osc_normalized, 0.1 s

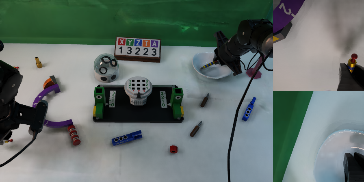R 608 -251 41, 52 3 -85, -78 -40 -48, 6. L 296 346 38, -3 34 -94, -100 -6 1, 8. Camera 17 30 537, 67 -1 -75, 1 -100 3

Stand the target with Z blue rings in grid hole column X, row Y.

[0.003, 0.000, 0.002, 0.000, 0.000, 0.000, 0.99, 0.000, 0.000, 0.000, 0.000, 0.000, 0.000, 1.00]
